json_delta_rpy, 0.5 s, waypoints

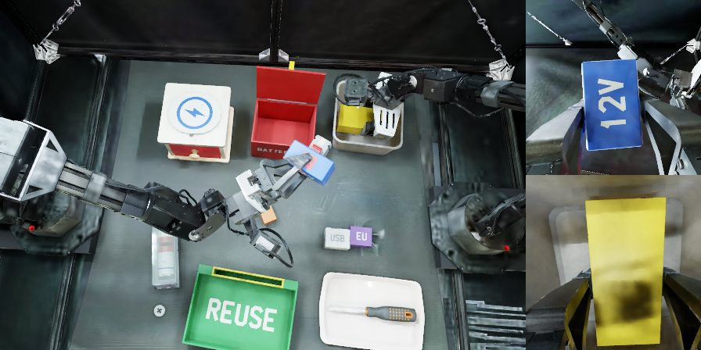R 253 -233 30, 4 26 -96, 99 -12 1, 58. L 41 -61 296, 43 -87 25, 12 -22 -97, 48. Camera -182 12 923, 30 0 -95, 4 -100 1

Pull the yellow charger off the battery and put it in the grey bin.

{"right": {"position": {"x": -6.2, "y": -3.1, "z": -4.5}, "rotation": {"roll": -0.9, "pitch": 0.1, "yaw": 0.5}, "grip": 0.63}, "left": {"position": {"x": 0.3, "y": 0.1, "z": 0.1}, "grip": 0.49}}
